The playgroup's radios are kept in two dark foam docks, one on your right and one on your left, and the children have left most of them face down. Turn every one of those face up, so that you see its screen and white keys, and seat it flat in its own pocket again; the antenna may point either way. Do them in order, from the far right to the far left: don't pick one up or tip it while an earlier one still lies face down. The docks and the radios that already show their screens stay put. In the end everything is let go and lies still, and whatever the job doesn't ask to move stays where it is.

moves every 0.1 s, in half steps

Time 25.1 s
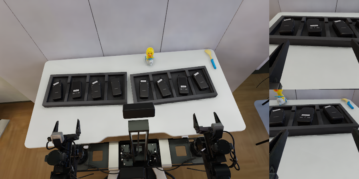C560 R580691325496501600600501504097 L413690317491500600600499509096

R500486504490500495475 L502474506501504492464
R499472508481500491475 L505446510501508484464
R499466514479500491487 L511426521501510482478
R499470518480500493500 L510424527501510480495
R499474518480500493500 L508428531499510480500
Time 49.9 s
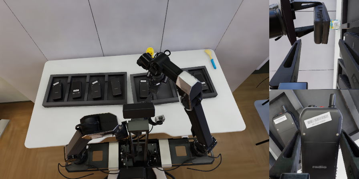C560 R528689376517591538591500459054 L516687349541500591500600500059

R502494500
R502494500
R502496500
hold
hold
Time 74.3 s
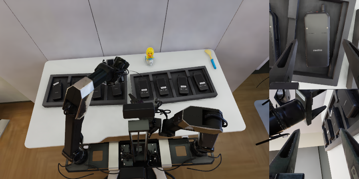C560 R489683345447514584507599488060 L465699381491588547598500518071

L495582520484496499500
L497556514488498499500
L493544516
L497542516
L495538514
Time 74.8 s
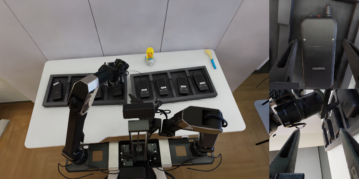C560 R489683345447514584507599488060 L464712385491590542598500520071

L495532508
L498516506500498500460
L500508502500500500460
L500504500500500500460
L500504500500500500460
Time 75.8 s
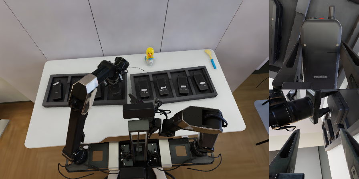C560 R489683345447514584507599488060 L461703380483591537592502538054

L492404443504470498490
L491420451504476500490
L493434459504482500490
L497462478504490498490
L502484494
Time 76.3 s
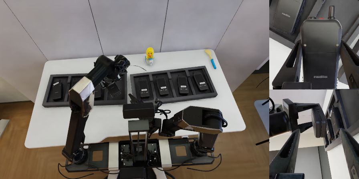C560 R489683345447514584507599488060 L459689370477591534584501554054

L502494500
L502494500
L502494500
L502494500
L502496500
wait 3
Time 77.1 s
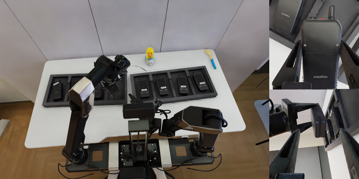C560 R489683345447514584507599488060 L459688371477591535584500554054

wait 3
R473504508508500505500
R447508515513500509500
R434518526514500507500
R432514532514500507500
R448506529511500509500
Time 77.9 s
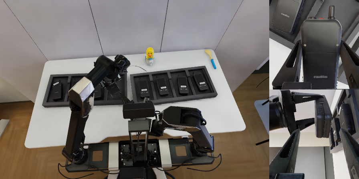C560 R476685349446502584501600498060 L459688371477591535584500554054

R458506533504500504500
R459504539
R470498538
R482498531
R491500519500502500460
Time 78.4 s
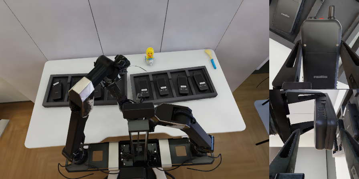C560 R468686355446500584499600500053 L459688371477591535584500554054

R497500514500502500460
R499500508500500500460
R501494508502500502472
R502482506506500492474 L500502500500500500529
R504468506511500485474 L500500500500502500529
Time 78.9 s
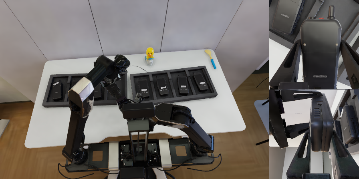C560 R468687356446502584506600501027 L459688371477590536584500554068

R502472506531500454474 L500502498498502502523
R502470506552500431490 L500502500498500502506
R502480504557500419490
R502484504558500415490
R502486504558500413490
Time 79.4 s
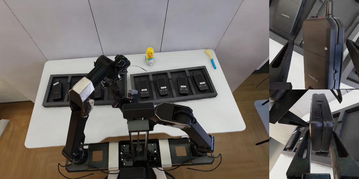C560 R468685356446502584569558543027 L459688371477591535584501554082

R502486504558500413490
R502484504558500413490
R502484504558498413490
R502484504558498413490
R502482504559500416490
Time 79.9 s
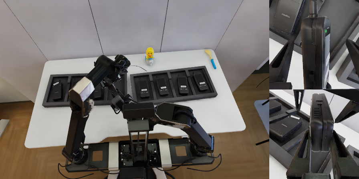C560 R468686356446502584577459550027 L459688371477591535584501554082

R502484504559500416490
R502484504558500415490
R502486504558500415490
R502486504558500415490
R502486504544500437490 L500500500500500498460
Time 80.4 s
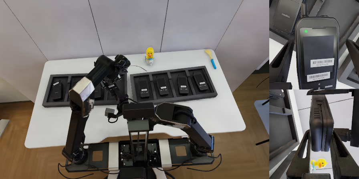C560 R468685356446502584514401511027 L459688371477591535584501554075

R504486504531500458490 L500500500500500498460
R504486504515500481490 L500498500502500500460
R500488500 L502498500502500500460
R498492500 L502500498500500500460
R498492500 L502502498498502500460
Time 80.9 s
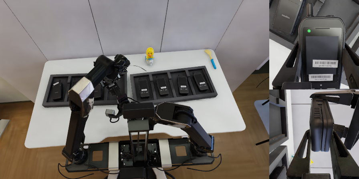C560 R469684357447501585501400501027 L459687371477590536584500554054

R498504498502498498534
R500516496502498498534
R516514477498500500527 L507510516500508500490
R531514458494500496508 L510518535502518500490
R545502447492500495500 L513534545502526498490
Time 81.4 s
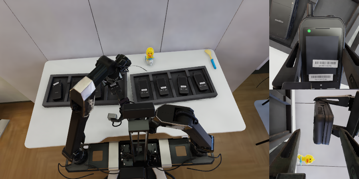C560 R472687352447503585498400503059 L462691374480590538590501544054

R555488449490500495500 L509546545500528498490
R540492466492500495500 L500532530500518500490
R545492479494500496500 L500532526502520498490
R555494485492500494500 L506542530502530496490
R543494491494500496500 L499532520502516498490
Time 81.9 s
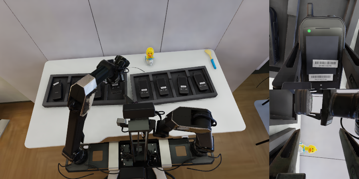C560 R484685345447510584495401509059 L464702381490591540598502521054

R528488498496500500500 L495530514502512500490
R522498499 L501528516502520498490
R524500502496500496500 L497532514502518498490
R520496503 L495522512502510498490
R512496507 L495514508502506498490
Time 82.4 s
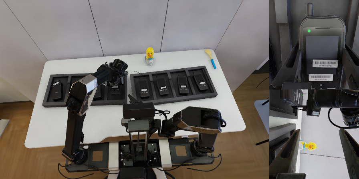C560 R488684344446513583493401511059 L465710383495591541600502507054

R506500506 L497510508502504498490
R504502504 L496510506502502498490
R504502504 L496510506502502498490
R504502504 L497510508502502498490
R502500502 L497508508502502498490
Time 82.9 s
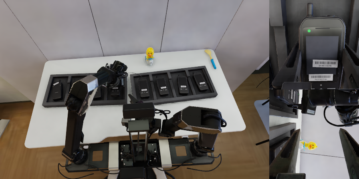C560 R489684345446513583493401511059 L465714384497591541600502504054

L498508506
L496504506502500498518
L496502506502500498518
L495498508502500498514
L496496506
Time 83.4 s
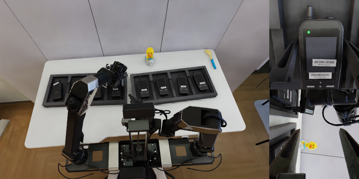C560 R489684345447514583493401512059 L465715384498591542600501503070

L496496504
L496498504
L496498504
L498498504
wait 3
L500474500
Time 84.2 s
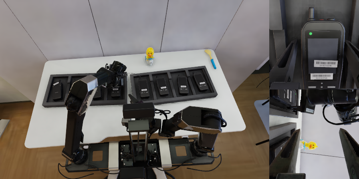C560 R489684345447514583493401512059 L464715384498591541600501503070

L500448500
L474426494506496500500
L449420487508492501500
L425422475508488501500
L418428473510486501500
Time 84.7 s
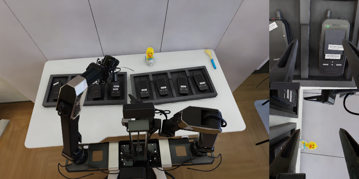C560 R489684345447514583493401512059 L455699382496589545600500508070

L412434468510486501500
L412436468510486501500
L422446471508488503500
L433456476506490502500
L463476486504494500500
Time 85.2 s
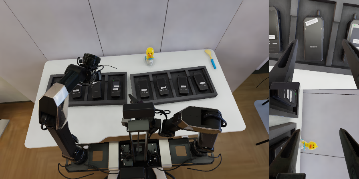C560 R489684345447514583493401512059 L437686376491586551598500518070

L486492493
L498502496
L500504498
hold
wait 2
L498530504494500500500
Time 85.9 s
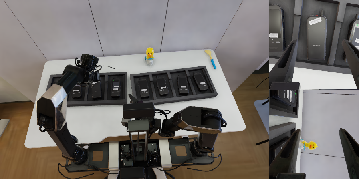C560 R489684345447514583493401512059 L436686376491586551598500518070

L497560508490502499500
L496562506490502499500
L494564506490500499500
L495568512490500499500
L495576514488502499500
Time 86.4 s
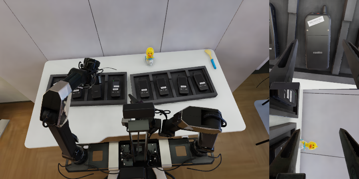C560 R489684345447514583493401512059 L435700378492589545599500517070

L493580516490502499500
L491580517494500500500
L493562514
L495544510
L498522506498500500460
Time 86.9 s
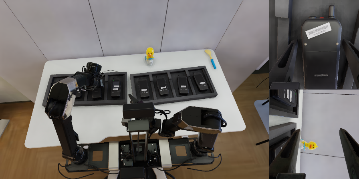C560 R489684345447514583493401512059 L434714382493590542599500516063

L498510502498500500460
L500504500498500500460
L498504500500498500460
L502476500500494500460
L504448498498492500460
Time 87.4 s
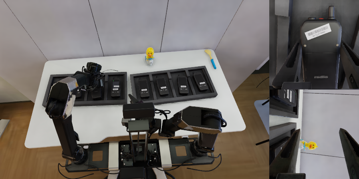C560 R489684345447514583493401512059 L434713381492592539598501519054

L530420496500478500490
L558402498506466500490
L583406493506468500490
L585416491504470500490
L575436493502476500490
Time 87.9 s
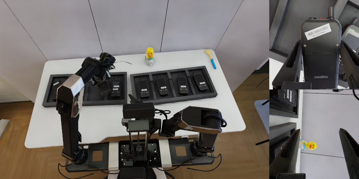C560 R489684345447514583493401512059 L447693378480591536588501548054

L562450496502480500490
L536474500502490502490
L518494505
hold
L500494500
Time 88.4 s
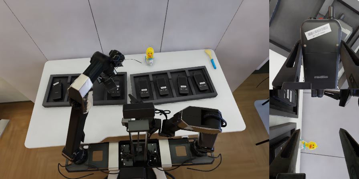C560 R489684345447514583493401512059 L454689377477591535585502553054

L498492500
L498494502
L500496500
hold
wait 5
R479502513504500502500
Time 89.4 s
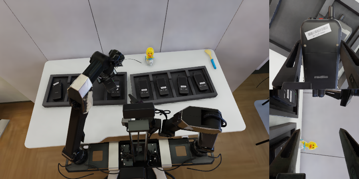C560 R488684345446513583493401511059 L454688378477591535585501553054

R454504525508500506500
R440512536512502507500
R435516540512502507500
R448512535510500507500
R450508537508500505500
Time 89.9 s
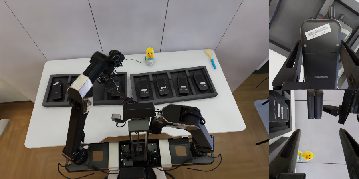C560 R475685352446503584499400503059 L454688378477591535585501553054

R445508543506502504500
R456504537
R464508536
R464506538
R472502534
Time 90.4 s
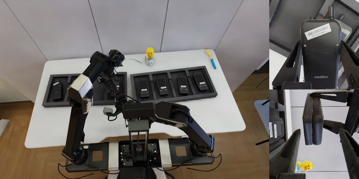C560 R465685361447500585502400501059 L454688378477591535585501553054

R482506527
R491504515500500498460
R495502510500500500460
R498504506500500500460
R498496504502500502473
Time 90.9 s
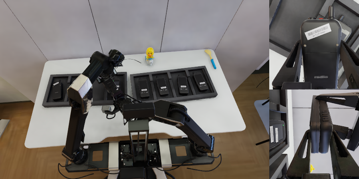C560 R463687363447501585500400501027 L454688378477590536585501553054

R500484504495500510474 L500504500498500498529
R500470504491500519474 L500502500498500500529
R500472504471500550490 L500502500500498500523
R500472502455500583490 L500502502500500500506
R502482502448502591490
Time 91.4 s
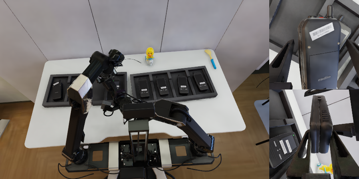C560 R463685363446502584540413528027 L454688378477590536584500554081

R502486504446502595490
R500488502444500595490
R500488502444500595490
R502488504444502595490
R502488504446502593490
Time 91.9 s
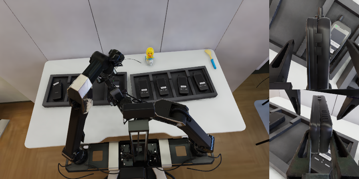C560 R462685363446502584584498554027 L454688378477590536584500554081

R502488502446502593490
R502486504444502595490
R502488504444502595490
R502488504446502595490
R502488504446502593490
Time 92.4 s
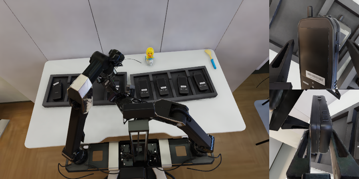C560 R462685363446502584545585527027 L454688378477590536584501553082

R502488502446502591490
R502490502459502570490 L500500500500500500460
R502490504473502550490 L500500500500500500460
R502490502486502527490 L500500500500500500460
R500488500497500510490 L500500498500500500460
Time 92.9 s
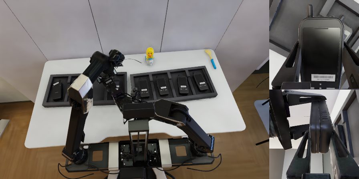C560 R463685364447502585504600499027 L453688378476590536585502553055

R500486500499500508490 L500498500500498498460
R500484500501500508490 L500498500500498498460
R500496498501500508534
R502510496502500506534
R509512485500498502527 L480506507500508500490
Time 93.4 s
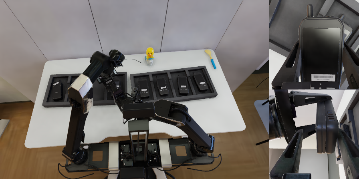C560 R463684363447499585498600500055 L454689378477591536585501552055

R516516475498500496508 L461512514500518500490
R518512465 L439526514500522500490
R519500459 L435532514502528500490
R514502471 L450524505502518500490
R512504477 L456530503500518500490
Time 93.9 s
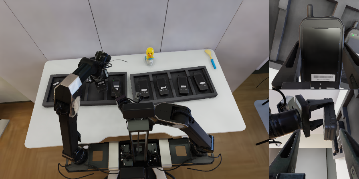C560 R467686357447500585499600500059 L443696382486591539595501532055

R516506475 L459542511502530500490
R511504479 L462538506500518502490
R505504486 L468538500500514502490
R502504494 L480536507502520500490
R500504496 L480540503500518500490
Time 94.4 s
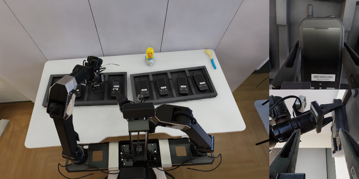C560 R469686354447500585499600499059 L437706384495591542599501511055

R500504496 L480532501498512500490
R500504496 L488526499500506500490
R500502496 L492520501
L494518500500504500490
L494518500
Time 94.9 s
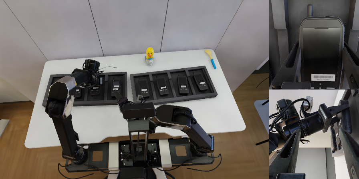C560 R469686353447500585500600499059 L435712384498591542600500505055

L494518502
L496518500500502502490
L496518500
L496512500498502500517
L496508500498500500517
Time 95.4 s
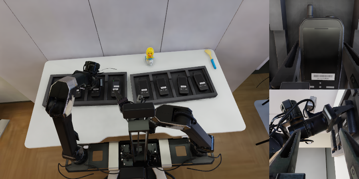C560 R469686353447500585500600499059 L435715384498591542600500503062

L496504500500500500514
L496504500
L496504498
L496504498
L496502498
L498502498
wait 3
R488500499 L500474500
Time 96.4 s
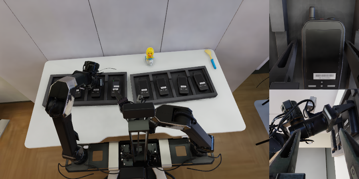C560 R469686353447500585500600499059 L434715384498591541600500503070

R478500499500498500500 L500446500
R468498498500496500500 L482428503504498500500
R466504498500496500500 L462428502506496500500
R466504498500494500500 L454438497506494500500
R460506497500494498500 L444454494506494498500
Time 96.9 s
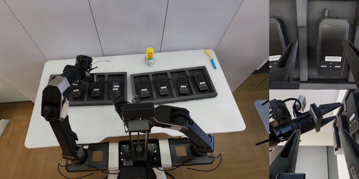C560 R463685353445499583498600500059 L427701383497591542600501505070

R456504497 L435466490506494498500
R452502495500494500500 L425472487506490500500
R468502496 L454482491504494500500
R464502498 L456486491502494500500
R450502497500494498500 L443490488502496500500
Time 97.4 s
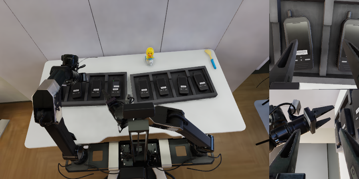C560 R453684352442499582498600500059 L414697381495589545600501509070

R440504494500492498500 L425488485504492500500
R462504498 L450490491504492498500
R460502497500496500500 L452490493504494498500
R448502497500494500500 L440492492504496500500
R436504494500492500500 L423492489506490500500
